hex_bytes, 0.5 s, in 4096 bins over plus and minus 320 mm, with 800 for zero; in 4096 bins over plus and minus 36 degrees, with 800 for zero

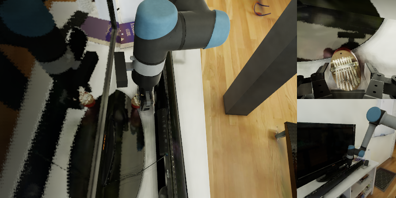R -24 520 273, -12 99 -8, -16 6 99, 54. Camera 542, -1 89 46, 100 1 0

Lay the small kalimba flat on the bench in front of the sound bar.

8107FE7DC7FD83F7FEBCD
